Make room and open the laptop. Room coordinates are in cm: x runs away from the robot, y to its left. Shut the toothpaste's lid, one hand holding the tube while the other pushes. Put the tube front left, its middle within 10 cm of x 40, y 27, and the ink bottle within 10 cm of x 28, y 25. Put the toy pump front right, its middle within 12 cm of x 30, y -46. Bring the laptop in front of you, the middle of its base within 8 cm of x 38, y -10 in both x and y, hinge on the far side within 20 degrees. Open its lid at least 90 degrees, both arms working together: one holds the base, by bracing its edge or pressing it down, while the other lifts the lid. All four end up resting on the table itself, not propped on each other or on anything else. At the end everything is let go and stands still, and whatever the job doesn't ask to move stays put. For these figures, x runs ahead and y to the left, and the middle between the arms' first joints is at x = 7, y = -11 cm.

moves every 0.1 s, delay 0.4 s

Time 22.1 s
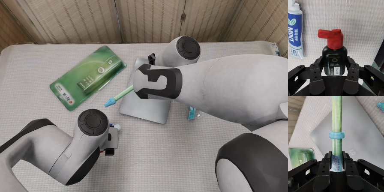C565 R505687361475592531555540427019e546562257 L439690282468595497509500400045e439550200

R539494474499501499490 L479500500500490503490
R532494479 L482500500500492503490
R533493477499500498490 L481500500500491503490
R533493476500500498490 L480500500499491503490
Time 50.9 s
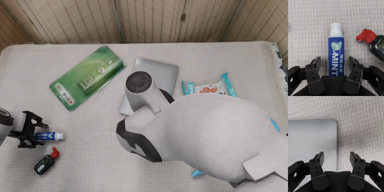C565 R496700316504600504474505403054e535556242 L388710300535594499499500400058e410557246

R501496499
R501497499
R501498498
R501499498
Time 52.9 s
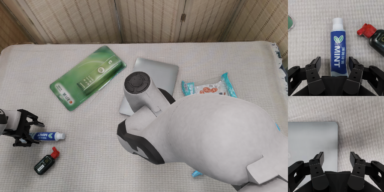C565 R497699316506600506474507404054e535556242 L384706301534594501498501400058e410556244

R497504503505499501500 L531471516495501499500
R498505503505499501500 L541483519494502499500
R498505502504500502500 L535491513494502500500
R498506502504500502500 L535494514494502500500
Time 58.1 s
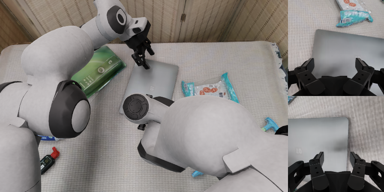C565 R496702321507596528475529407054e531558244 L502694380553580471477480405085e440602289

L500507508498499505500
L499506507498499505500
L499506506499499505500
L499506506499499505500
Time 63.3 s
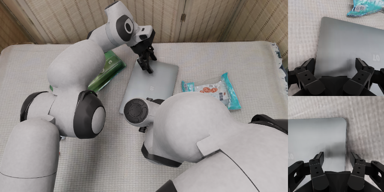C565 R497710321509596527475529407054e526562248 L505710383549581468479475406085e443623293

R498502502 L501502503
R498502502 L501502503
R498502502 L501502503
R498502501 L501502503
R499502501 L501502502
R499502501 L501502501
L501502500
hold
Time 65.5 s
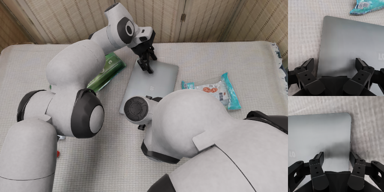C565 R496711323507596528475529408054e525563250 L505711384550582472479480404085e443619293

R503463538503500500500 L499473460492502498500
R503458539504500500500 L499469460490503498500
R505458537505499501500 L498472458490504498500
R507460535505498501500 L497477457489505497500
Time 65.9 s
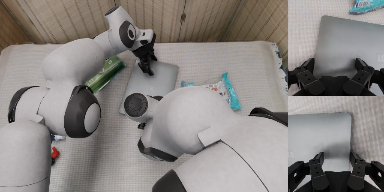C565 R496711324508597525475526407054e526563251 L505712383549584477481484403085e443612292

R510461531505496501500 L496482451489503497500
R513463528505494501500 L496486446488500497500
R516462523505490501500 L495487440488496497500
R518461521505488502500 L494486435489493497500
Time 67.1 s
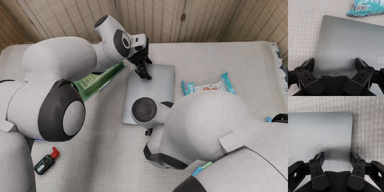C565 R501710316505597522494522403054e532560248 L500708375554583488499486401085e439594286

R506459525510482505500 L496487422489489500500
R501458531510487505500 L501486429489493499500
R502458531510483505500 L500486426489489500500
R503458530510480505500 L499486422489486501500
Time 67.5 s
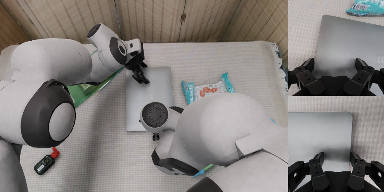C565 R505710311501598520507520402054e535558247 L496708370555583495512486402085e437586281

R499459533511484505500 L502486428489489500500
R498460531511482506500 L502485423488487501500
R493460534512488506500 L508485431488491499500
R492461532512484506500 L506486428488488500500
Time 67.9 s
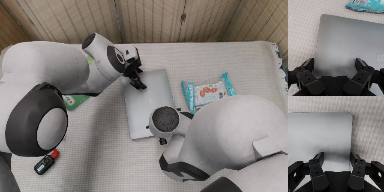C565 R509710307498598519521519404054e539557246 L492708364553585502524487404085e437580277

R492462530512481506500 L506486424488485501500
R490463532512484505500 L510487429489488500500
R491464531512482505500 L510487426488487500500
R490465529513480505500 L510486423488485500500
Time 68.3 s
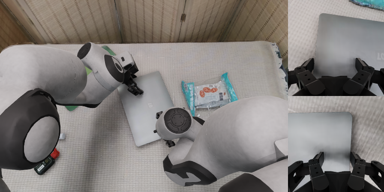C565 R513710304494598517535518408054e544556245 L486708357549587507537486408085e436574272

R488466532513483505500 L514487430489488499500
R488468530513481504500 L513487427488486499500
R486471528513479504500 L513487425488484499500
R482473530513482504500 L517487432489487498500
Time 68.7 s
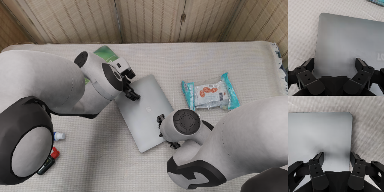C565 R514709301490598514546517413054e549556246 L482708351545589511549486414085e437570268

R481476527512480504500 L516487430489486499500
R477478524511477505500 L516486429488484498500
R473479521510474505500 L514486426488481499500
R470481519508473506500 L513485424487480498500
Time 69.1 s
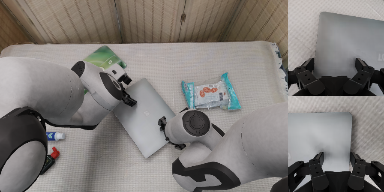C565 R516708299485598513559520422054e556555244 L476708342538591515564485425085e437566263

R467483518507472508500e540511510 L513484424487479498500
R462484517506472509500 L513483427488478498500
R458484518506472510500 L513482430489478497500
R454484517505471510500 L514481433489478497500
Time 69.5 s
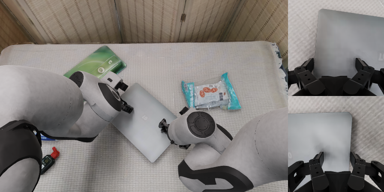C565 R518707298484598513573520435054e561555242 L471708333532593516577485438085e438562258

R450484515504471511500e550524518 L515481436489478496500
R447484512504472511500e549525518 L517480441490478495500
R445483509503473512500 L518480445491480495500
R444484507503475513500 L521480452492482494500
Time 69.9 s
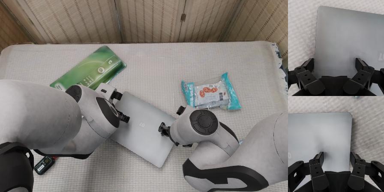C565 R519707297483598509586519453054e569557243 L465709320524596515589484457085e438559251

R444485504502477513500 L524481458493483494500
R445486502502481513500 L527483466494486494500
R447488500501483512500 L529485472496488493500
R450489498501487512500 L531486479497491493500
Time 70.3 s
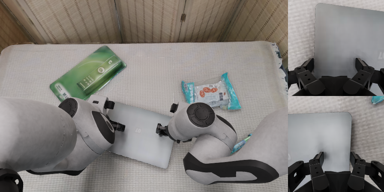C565 R517708298482598505595518475054e578560246 L459709307519597512596484479085e438555245

R452491497501489511500 L533487485499493493500
R454493495500491511500 L534488490500495493500
R456495494500493510500 L535489494501497493500
R458495493500494510500 L535490496501499493500
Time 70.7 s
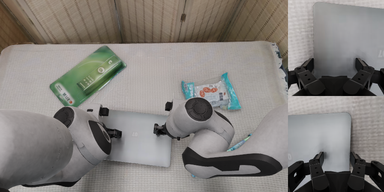C565 R514708299480598502597520489054e584564248 L456710299517598509598484492085e438554241

R459495492500494510500 L534491498500499493500
R460494493500495510500 L532492499500499493500
R461494493500495510500 L531494500500499493500
R462494494500496510500 L529495500500499494500
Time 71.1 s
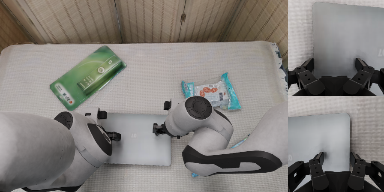C565 R514709301479598502598521493054e585566250 L455710296517598509599483497085e439554241

R464494495500496510500 L527496501500499494500
R467495495500496510500 L524497500500499494500
R469496496500496510500 L521498500500498494500
R472495496500496509500 L518498499500498494500
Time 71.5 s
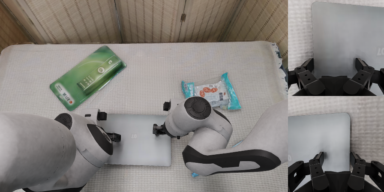C565 R514710300479598502598521494054e585567252 L455711295517598510598483497085e439554241

R475495496500496509500 L515498499500498494500
R478496497500496508500 L512497498500498495500
R482496497500496508500 L508497498500498495500
R485495498500495508500 L504496498499498495500
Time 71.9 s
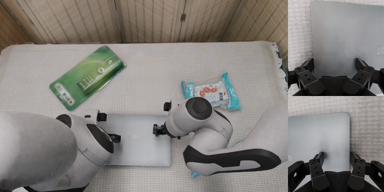C565 R514711300478598501597522494054e586568252 L455711295518598510598482496085e439554242

R489495499500495508500 L500496497499498495500
R493494499500496507500 L496495497499498495500
R496493499500496507500 L492494496499498495500
R498493499500496505500 L490494496500498496500
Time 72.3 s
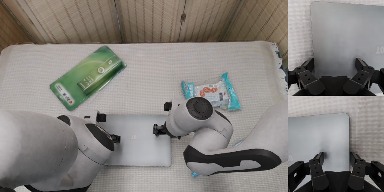C565 R514711300477597502597523493054e586568252 L455712295519598510598482496085e439554242

R500493499501496504500 L488493496500497496500
R503493498500496503500 L486492496500497497500
R505493496500496502500e516503488 L485490495500497497500
R508494495500496501500 L484489494500497497500
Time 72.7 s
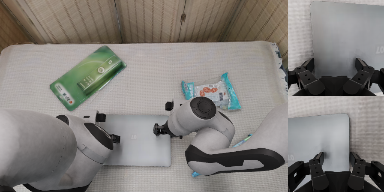C565 R514711301474596501596526494054e589569252 L455712295520598509598480495085e439554242

R507496492499496501500 L486490493500498497500
R507499490498496500500 L488491491499498498500
R505501488498496499500 L490493490499498498500
R505502487497496499500 L492494489499497498500
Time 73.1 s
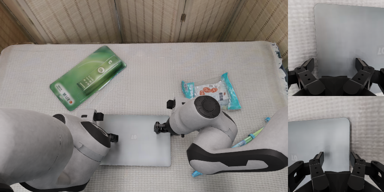C565 R514709303471596503596529494054e592570250 L453711296521597510598480495085e438554242

R504502487497495499500 L492494489499496498500
R505502487497495499500 L492494489499496498500
R505502487498495499500 L493494489499496498500
R505501488498496499500 L493494490499496498500
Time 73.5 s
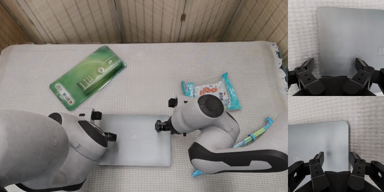C565 R515708304470595504595530494054e594571249 L452710296521597510598479494085e437554241

R505501488498496499500 L493494490499496498500
R505501488498496499500 L493494490499496498500
R505501488498496499500 L493494490499496498500
R505501488498496499500 L493494490499496498500
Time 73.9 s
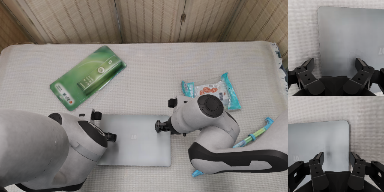C565 R514708303470595504595530495054e594571249 L452711296521597510598479494085e437554241

R505501488498496499500 L493494491499496498500
R505502489498496499500 L495494493500497498500
R503501492498497499500 L498496497
R501501496 L500498499
R499500498
hold
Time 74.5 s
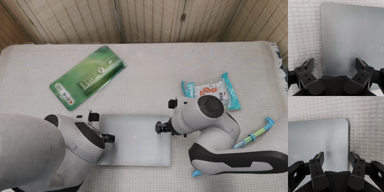C565 R515708302470595503595530496054e595571248 L450710294522597509598478496085e436553239

hold
hold
hold
hold
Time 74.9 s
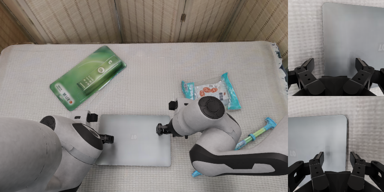C565 R516708301471596502596529498054e595571247 L450709294523597510597478497085e436552237

hold
hold
hold
R498485499499500497500 L501489501497502495500
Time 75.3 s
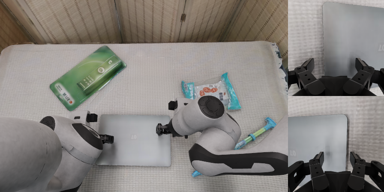C565 R516708300471596501596529498054e595571247 L450709293523597510597477498085e436552237

R496470497499500494500 L501477502495502490500
R485471490499500493460 L498474508493502488460
R476480482500500492460 L494474512494501488460
R473493476500500491460 L494479513494501490460
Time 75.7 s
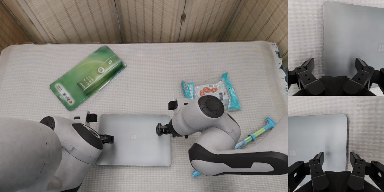C565 R516708300471596501596529498054e595571247 L450709293523597510597477498085e436552237

R470502473500502490462 L496488517493501490460
R469506474500502489477 L498495522492501491460
R469508476501502488488 L498500526492501491460
R468508478502502488500 L496506529491501492473
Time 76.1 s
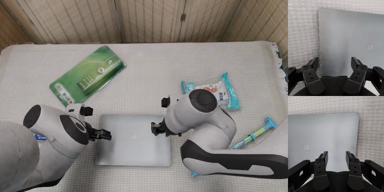C565 R509699298473596498596526499030e594568243 L450703296536593503593464497060e431550232

R467507480503503488500 L495512531490502492487
R467506483504503489500 L494516531489503492500
R466506485505503489499 L493519532489503491500
R465505488505503490499 L492520533489503491500
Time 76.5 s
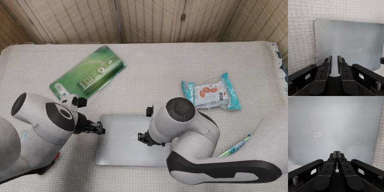C565 R499699289477597494597523499001e588565246 L451698301547589500588453498013e429550231

R465505489505503490499 L492520532490504491499
R464504490505503491499 L492520532490505491499
R464504490505503491499 L492520531490505491499
R466503492505503491499 L492519529491505492499
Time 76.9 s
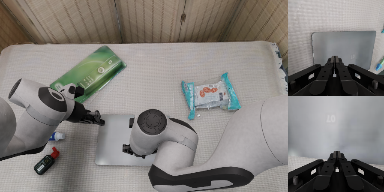C565 R486700278485598492599515499001e574562251 L451696311558581494582442501001e426553241

R475502498506503493499 L493519522492504495499
R478500501506503494499 L493519518493504496499
R481500503506503494499 L494518513493504497499
R483500503506503495499 L494516511493504497499
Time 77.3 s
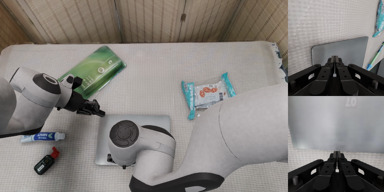C565 R474702270490599490600510500001e562561255 L450697320567573488574433504001e423559253

R483500503505503495499 L493515510494504498499
R485499503505503496499 L493515508494504499499
R487499504505504497499 L493516506494504500499
R487499504505504497499 L493516504494504500499
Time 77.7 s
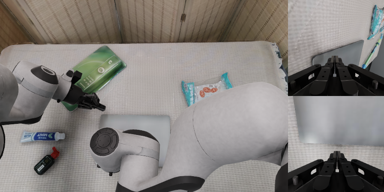C565 R467702266495599490600505500001e554562257 L450698326572567485569428505001e421563261

R488499504504504497499 L494516503494503500499
R488499504504503497499 L493516503494503501499
R487499504504503498499 L493515502494503501499
R489499505504503499499 L494515501495503501499
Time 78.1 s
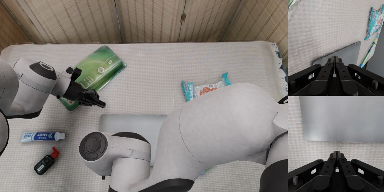C565 R464703264497600491600503501001e550562258 L450698330575564483566425506001e420566264

R492499506504504499499 L494515499495503502499
R494499507503504499499 L494515497495503503499
R495499507503504499499 L494515496495503503499
R494499507503503499499 L495514496495503503499
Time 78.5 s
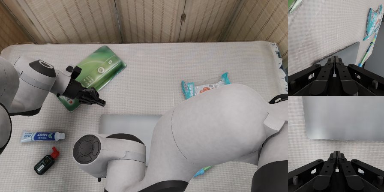C565 R462703263499600492600501501001e548563258 L450698331576562482564424506001e419568266

R494498507503503499499 L495514496495503503499
R494498507503503500499 L495514496495502503499
R493498506503503500499 L494514496495502503499
R494499506503503500499 L494514496495502503499
R494499506503503500499 L494514496495502503499
R494499506503503500499 L495514496495502503499
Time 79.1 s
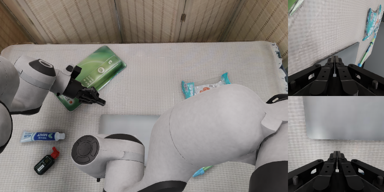C565 R461703263500600492600500501001e547563258 L450698332576562481564423506001e419569267

R494499506503503500499 L495514496495502503499
R494499506503503500499 L496513497495502503499
R494499506503503500499 L496511498496502502499
R495499505503502500499 L496510499496501502499
R497499504 L496509499496501502499
R499499503 L496508498496501502499
R501499503 L497508498496501502499
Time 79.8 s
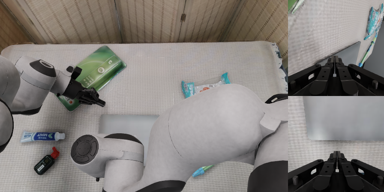C565 R461703264500600492600500499001e547563258 L449699331576562480564424506001e419569267

R501499504 L497508498496501502499
R501499504 L497508498496501502499
R501499504 L497508498496501502499
R501499504 L497508498496501502499
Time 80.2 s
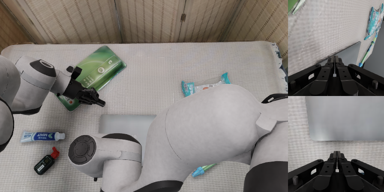C565 R460703264500600493600500498001e546563258 L449700331576562480564423506001e419570268

R501499503 L497508499497501502499
R501499503 L498506500
R501499503 L499504500
R501499503
R501499503
R501499503
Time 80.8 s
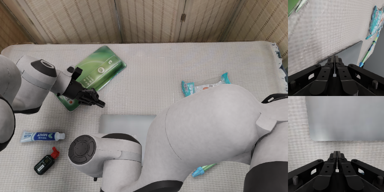C565 R459703264499600493600500497001e546563258 L448701331575562478565425508001e418570269

R501499503
R502506504 L500506497
R502512505 L500512495
R501516504 L500516494
R500516503 L500518494
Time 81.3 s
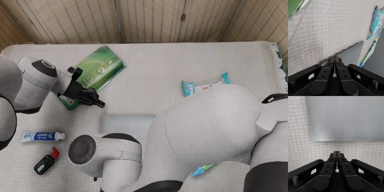C565 R460703264500600493600500497001e546563258 L448702331575563477565425508001e418571269

R498512500 L499514496
R497511498 L499513499
R496511497 L499512501504500501499
R496512496 L499512502504500500499
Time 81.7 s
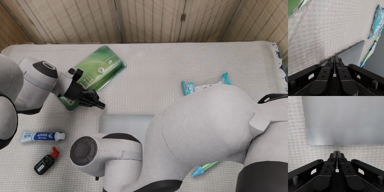C565 R461705266501600496600499497001e544563258 L448704330575562476565425509001e418572270

R496512495497500502499 L500511502504500500499
R495512494497500502499 L500511503504500500499
R495513494496500502499 L500512504504500500499
R495511493496500502499 L501509504504500500499
